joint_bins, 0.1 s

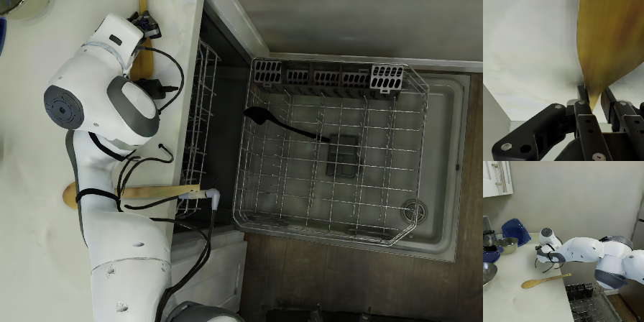R joints 54 72 -45 -52 23 152 32, 823 444 15, 70 2 -72, -3 100 -1, 19. Camera 455 0 856, 8 25 -96, 3 -97 -25

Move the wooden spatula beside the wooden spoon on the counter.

128 127 128 127 128 128 128 0
